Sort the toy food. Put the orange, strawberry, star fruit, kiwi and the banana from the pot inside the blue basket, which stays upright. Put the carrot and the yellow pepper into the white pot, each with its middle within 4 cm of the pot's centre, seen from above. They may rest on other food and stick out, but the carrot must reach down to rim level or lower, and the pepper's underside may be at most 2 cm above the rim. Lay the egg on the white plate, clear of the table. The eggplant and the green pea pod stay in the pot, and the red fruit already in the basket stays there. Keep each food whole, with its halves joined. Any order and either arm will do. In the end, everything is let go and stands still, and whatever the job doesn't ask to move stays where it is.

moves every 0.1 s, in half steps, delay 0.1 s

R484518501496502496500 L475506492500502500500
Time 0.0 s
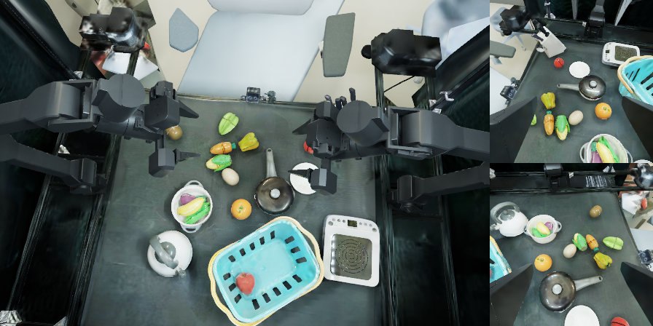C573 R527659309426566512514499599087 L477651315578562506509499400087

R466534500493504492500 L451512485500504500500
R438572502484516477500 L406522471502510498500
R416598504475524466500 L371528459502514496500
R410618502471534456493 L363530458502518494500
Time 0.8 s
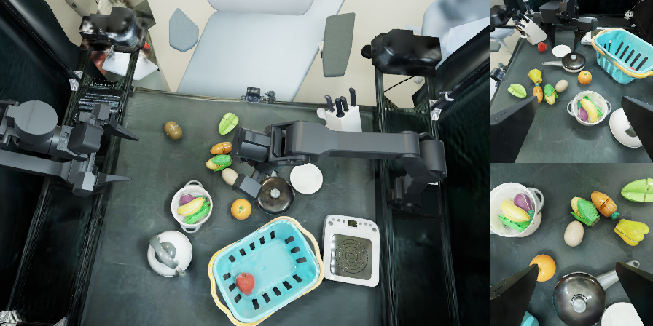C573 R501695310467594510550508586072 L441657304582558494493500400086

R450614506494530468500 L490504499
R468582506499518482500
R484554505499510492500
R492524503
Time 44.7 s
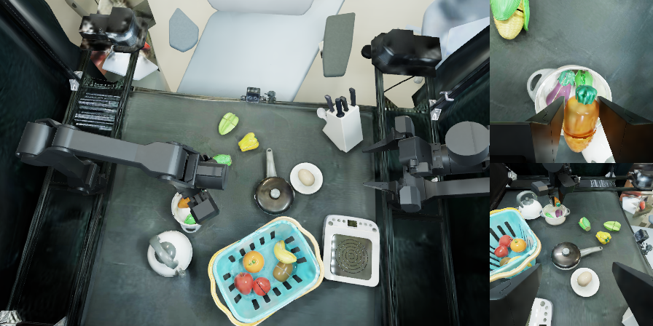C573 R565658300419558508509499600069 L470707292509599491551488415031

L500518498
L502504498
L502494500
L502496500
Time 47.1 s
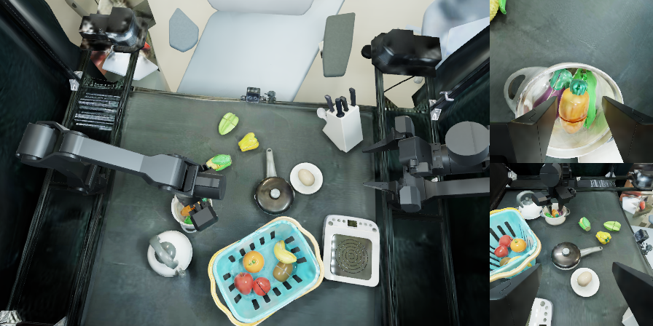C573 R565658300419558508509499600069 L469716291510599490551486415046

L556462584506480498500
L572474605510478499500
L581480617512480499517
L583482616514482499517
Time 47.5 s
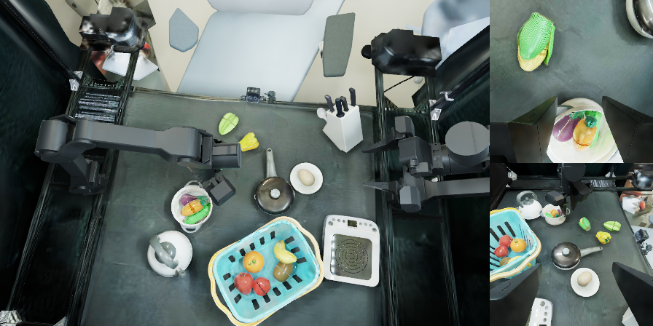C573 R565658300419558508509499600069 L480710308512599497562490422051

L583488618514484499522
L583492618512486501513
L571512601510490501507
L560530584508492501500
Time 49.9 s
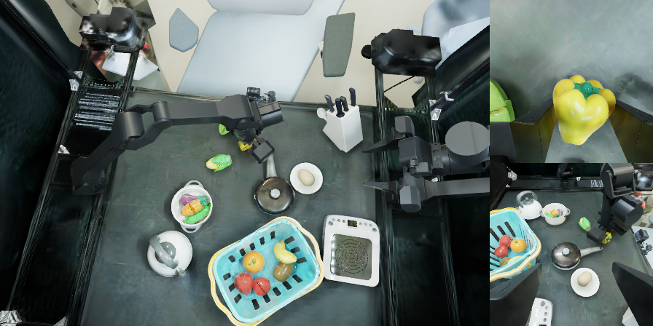C573 R565658300419558508509499600069 L505730342511599509565500424044

L500500500500500500491
L496476498500500500491
L494452494
L471426458496502500490
L446414424494506500490
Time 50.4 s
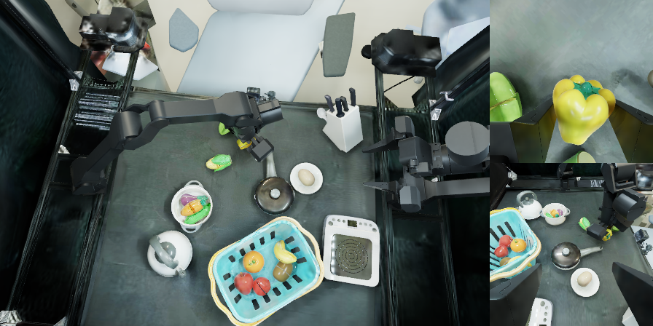C573 R565658300419558508509499600069 L503724341510599509565500424044

L428424395494508500490
L421438383494510502490
L417450378492514503490
L415454376492516503490
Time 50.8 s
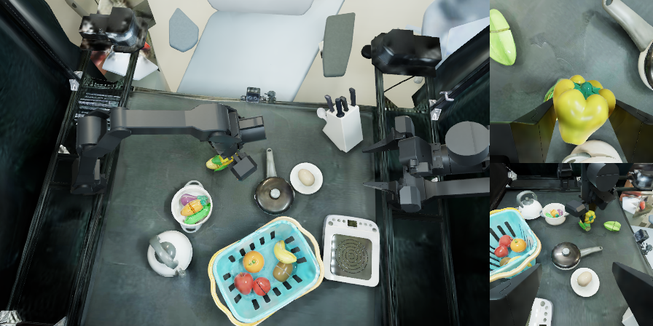C573 R565658300419558508509499600069 L490709321510599504560498420044

L415458376494520502490
L413462374494524504490
L422480385496526502490
L428500397496528504490
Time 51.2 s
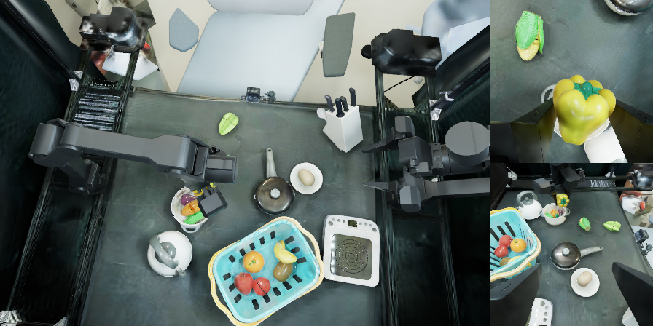C573 R565658300419558508509499600069 L473700296509600499547495412044

L455522437498518502490
L480534467498510500490
L495526492
L498508498
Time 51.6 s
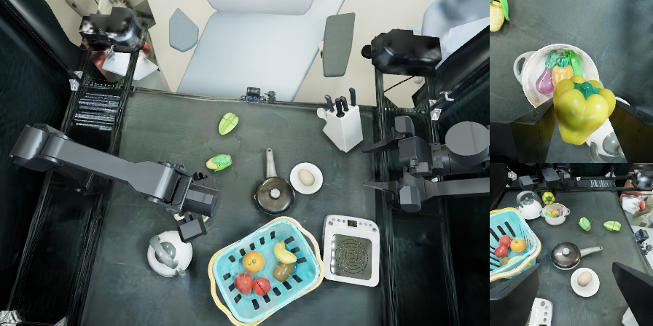C573 R565658300419558508509499600069 L466704284507600497537494407044

hold
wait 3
L500524500
L502550500502498500490
L502558500
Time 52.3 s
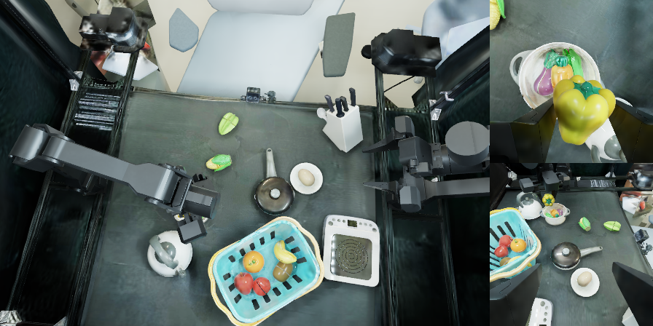C573 R565658300419558508509499600069 L465707284507600497537494407044

L500548498
L500528500500500500516
L500512500500500502516
L502502498500500500512
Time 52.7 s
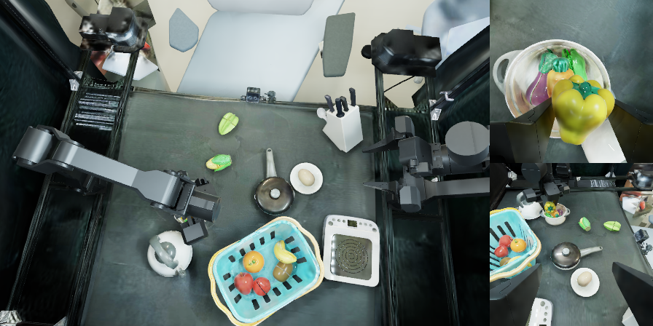C573 R565658300419558508509499600069 L465715284507600497537495407055

hold
hold
hold
hold
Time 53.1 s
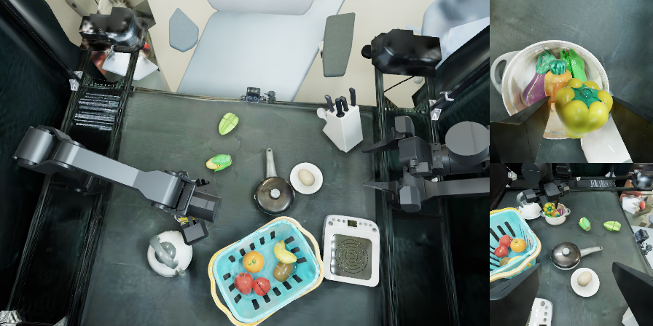C573 R565658300419558508509499600069 L466715284507600497537495407059

L498480502
L498456504
L503438516500496500500
L506436530500492500500
L521452573502478498500
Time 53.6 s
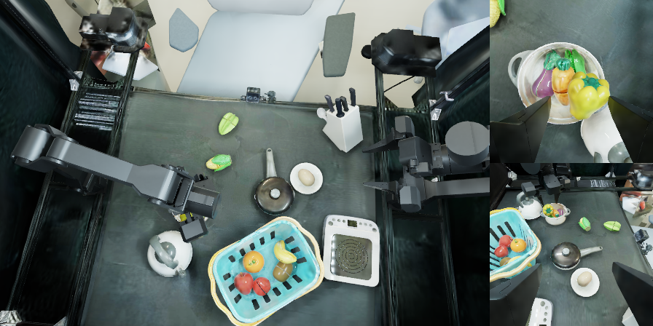C573 R565658300419558508509499600069 L466707286507600498540495408059

L530470608504468498500
L538490634504464498500
L540504639506464498500
L542512643506466498513
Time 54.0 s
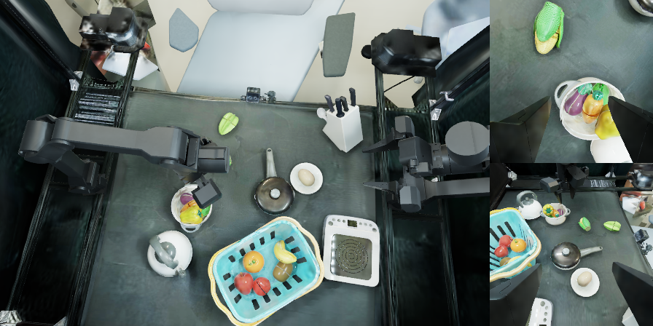C573 R565658300419558508509499600069 L472702308508600501558496419059

L542512643506468500513
L542518641506472500509
L542522641506474500500
L537538620504480500500
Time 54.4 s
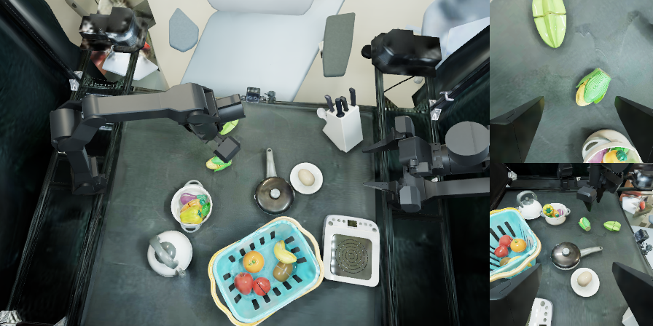C573 R565658300419558508509499600069 L480706336508599507575499433074

L533550602504484500500
L520550559502490500500
L512540529
L505522508
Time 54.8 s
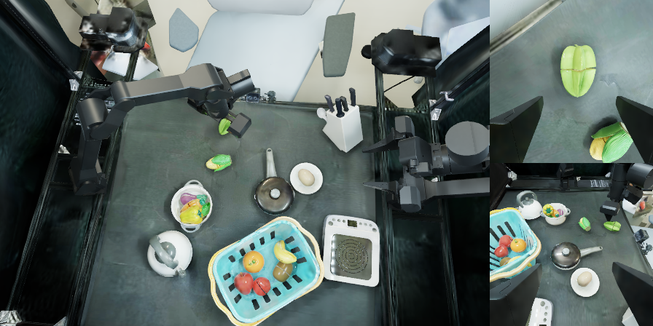C573 R565658300419558508509499600069 L485715353507599509581500441075

L500508504
hold
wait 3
L502514504
L502532506500502500500
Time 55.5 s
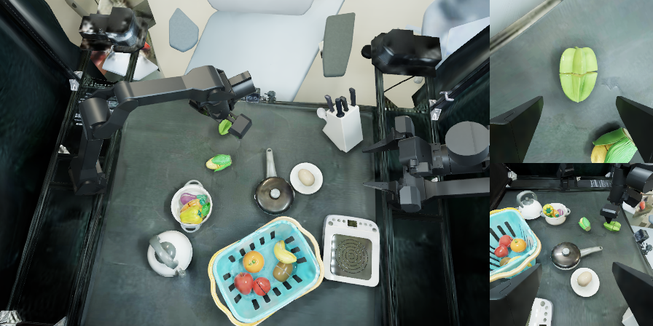C573 R565658300419558508509499600069 L485717354507599509581500441075

L503554510
L503566512500502500500
L503552508
L502534506
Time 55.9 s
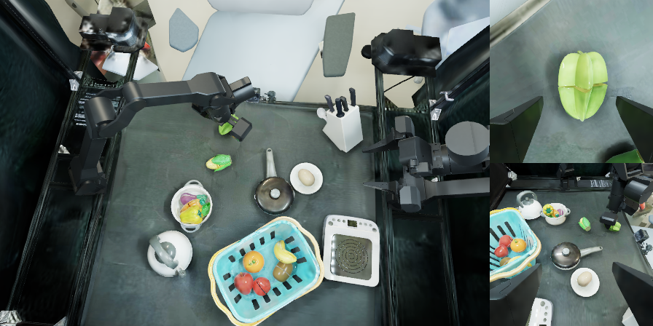C573 R565658300419558508509499600069 L485727356507599509580500440075

L500518502500500500460
L500508500500500500460
L500502500500500500472
L500502500500500500493
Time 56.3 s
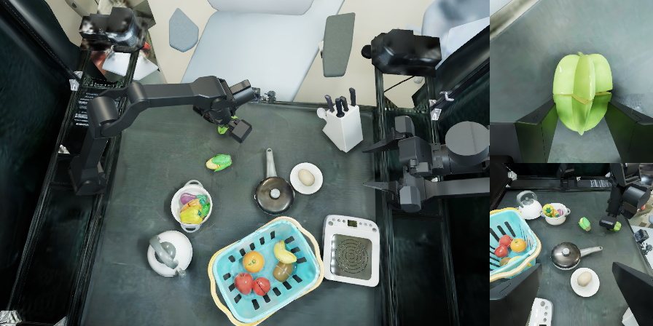C573 R565658300419558508509499600069 L485730356507599510580500440040

hold
L500502500500500500495
L500480498500502500495
L500460496500504500505
L508424469502518494500
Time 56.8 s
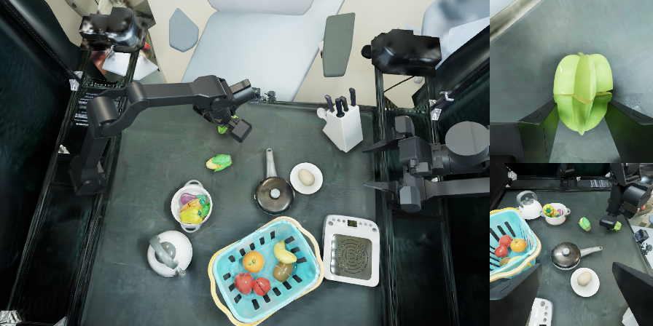C573 R565658300419558508509499600069 L485728356507599509580500440039

L514400445503532490500
L526406412505548488500
L532420389505558488500
L537440375505566486500
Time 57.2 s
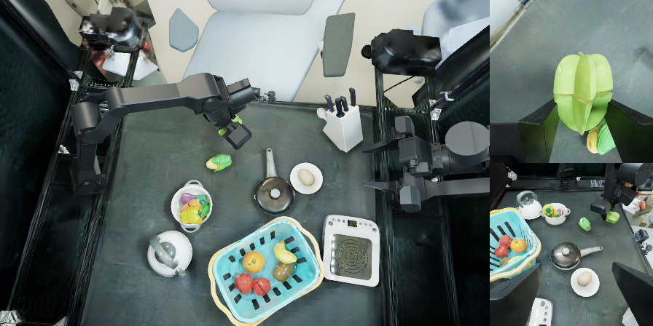C573 R565658300419558508509499600069 L489711344516598509562497422039

L541446371507570481500
L541456371509574479500
L541460369509574479500
L541462367508572477500
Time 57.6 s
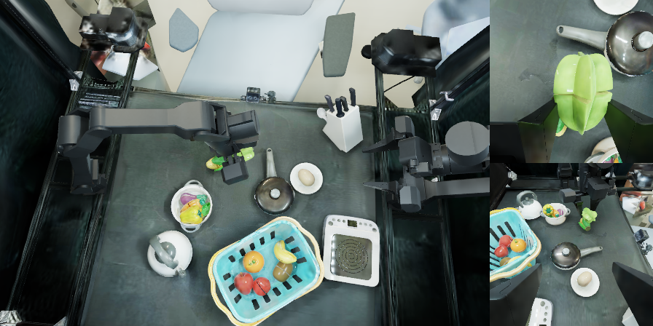C573 R565658300419558508509499600069 L498701318530595501517496402039

L541462367508572477500
L541464367508570475500
L541464367510570475500
L541466367510566475500
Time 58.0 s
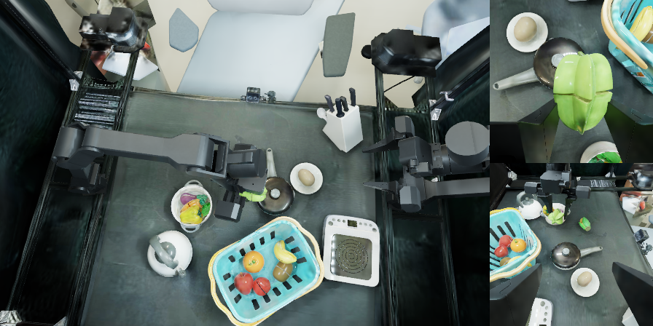C573 R565658300419558508509499600069 L506695291542590488468502405039

L541466367508562475500
L540472365506556475500
L540476363506552477500
L538494381505542482500
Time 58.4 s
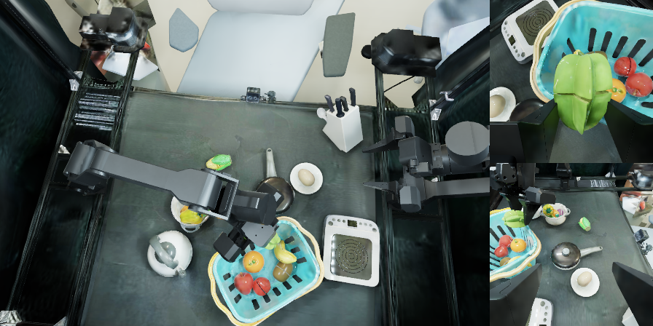C573 R565658300419558508509499600069 L515689264547584473433514427039

L530504394503534486500
L520522436501518492500
L510528467502508496500
L503520490
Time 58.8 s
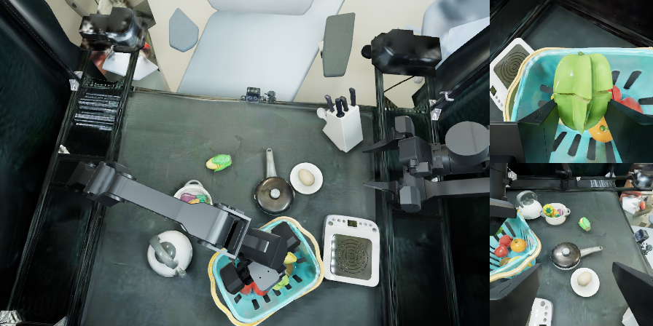C573 R565658300419558508509499600069 L520692246548581465421521443039

L502506498
hold
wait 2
L502516500500500502500
L502532500502500504500
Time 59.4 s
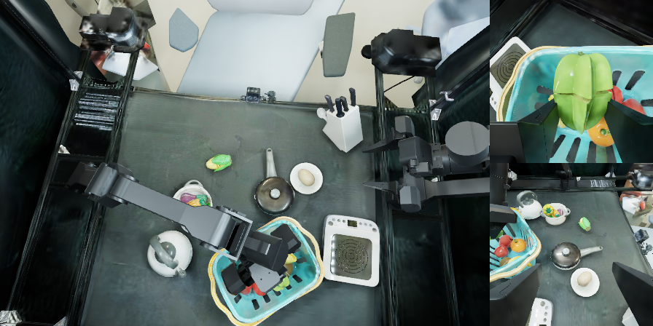C573 R565658300419558508509499600069 L520694246547581465421521443039

L500570502507500514500
L500602506514498523500
L500602504511498517500
L502586500505500508500
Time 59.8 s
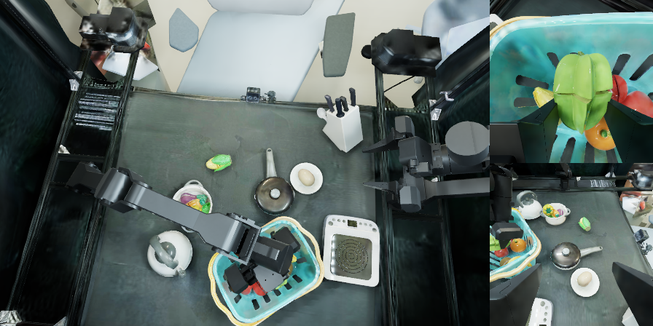C573 R565658300419558508509499600069 L520709247539587470419517443039

L502558500
L500536498
L500518498500500500516
L500508500500500500516
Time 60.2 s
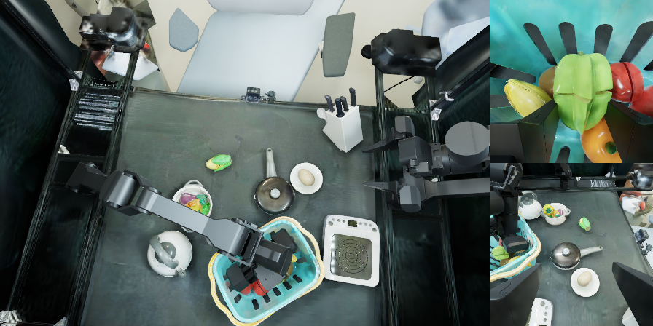C573 R565658300419558508509499600069 L520719247537588471419516443042

L500502500500500500510
hold
hold
hold
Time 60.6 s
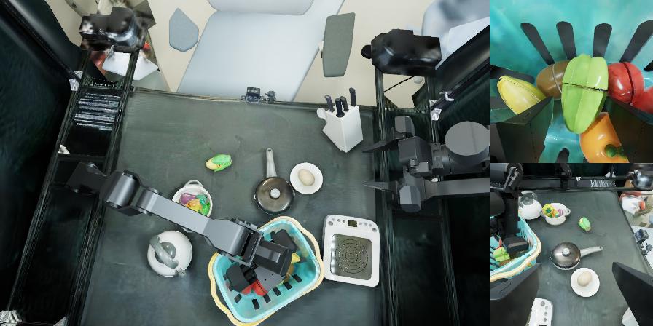C573 R565658300419558508509499600069 L520720247538588471419516444054

L500482500
L500462500
L500418500497500492500
L498386500495500486500
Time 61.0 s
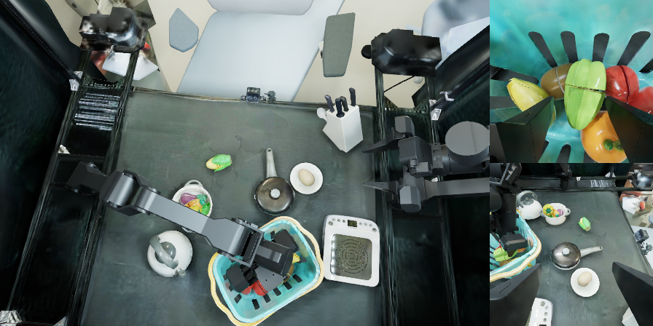C573 R565658300419558508509499600069 L520715247538588471419516444054

L500380500490500479500
L500390500488500473500
L500428500493500482500
L500452500497500492500
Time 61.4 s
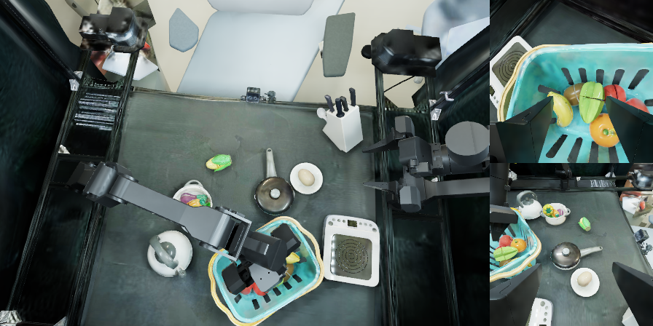C573 R565658300419558508509499600069 L520693246550579465422524442054

L500476500
L500492498
hold
hold
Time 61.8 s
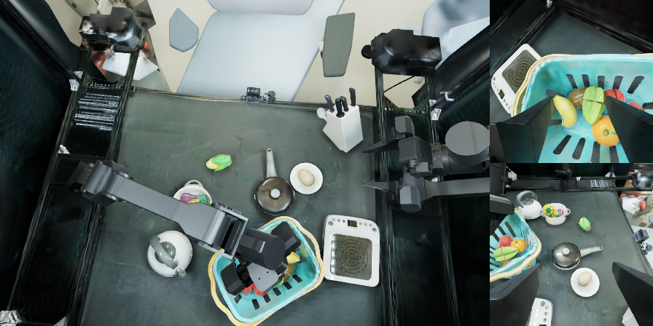C573 R565658300419558508509499600069 L520689246552578465422525442054

hold
hold
hold
hold
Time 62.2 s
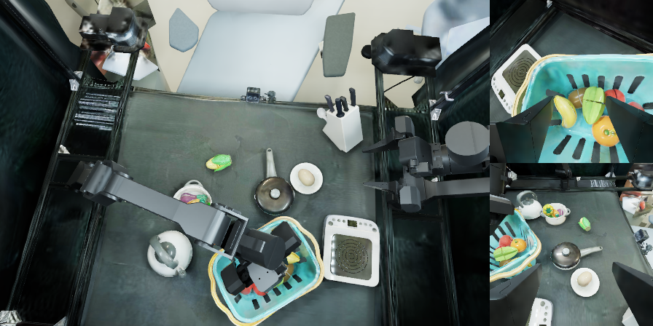C573 R565658300419558508509499600069 L520689246552578465422525442054

hold
hold
hold
hold
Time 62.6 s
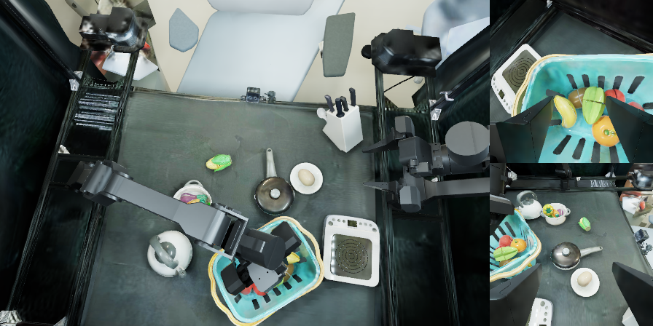C573 R565658300419558508509499600069 L520689246552578465422525442054

hold
hold
hold
hold
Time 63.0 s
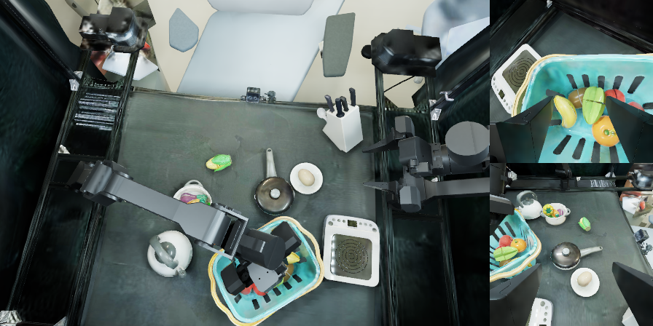C573 R565658300419558508509499600069 L520689246552578465422525442054

done
